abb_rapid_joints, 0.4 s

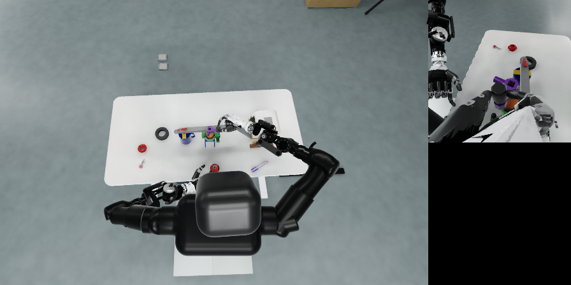R joints 100 -40 -18 95 -22 -1 -1, 425 -8 272, -18 85 -50, 98 21 0, 20, tips -17 121 198, -18 161 214, -29 117 165, -49 121 160, -70 124 156. L joints -8 39 -26 -115 -61 9 -1, 265 47 79, 88 -47 -1, -29 -54 -79, 57, tips 17 93 206, 19 178 208, 30 114 158, 51 119 153, 72 125 149. Camera 2 26 1207, 35 -1 -94, 0 -100 1
T_ROB_R: MoveAbsJ [100.1,-39.7,-18.5,94.5,-21.7,-1.2,-1.2], vmax, fine, tool0;
T_ROB_R: g_MoveTo 20.0;
T_ROB_R: Set_thumb [-17.3,121.2,198.0];
T_ROB_R: Set_index [-17.8,160.7,214.2];
T_ROB_R: Set_middle [-28.7,117.2,164.8];
T_ROB_R: Set_ring [-49.4,121.1,159.9];
T_ROB_R: Set_little [-69.8,124.1,155.5];
T_ROB_L: MoveAbsJ [-8.5,39.2,-25.7,-114.7,-61.4,9.5,-1.2], vmax, fine, tool0;
T_ROB_L: g_MoveTo 57.1;
T_ROB_L: Set_thumb [16.8,92.8,206.3];
T_ROB_L: Set_index [19.5,177.9,207.6];
T_ROB_L: Set_middle [30.2,114.3,157.6];
T_ROB_L: Set_ring [51.0,119.3,153.0];
T_ROB_L: Set_little [71.7,124.6,148.8];

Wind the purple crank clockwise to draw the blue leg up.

T_ROB_R: MoveAbsJ [99.8,-37.9,-15.0,102.3,-21.5,-8.6,-7.6], vmax, fine, tool0;
T_ROB_R: g_MoveTo 0.0;
T_ROB_R: Set_thumb [-17.3,121.1,198.1];
T_ROB_R: Set_index [-17.8,160.8,214.2];
T_ROB_L: MoveAbsJ [-13.5,45.4,-24.4,-114.3,-50.7,11.6,1.6], vmax, fine, tool0;
T_ROB_L: g_MoveTo 70.5;
T_ROB_L: Set_thumb [16.4,90.1,206.0];
T_ROB_L: Set_index [19.0,180.6,206.9];
T_ROB_L: Set_middle [30.1,114.3,157.4];
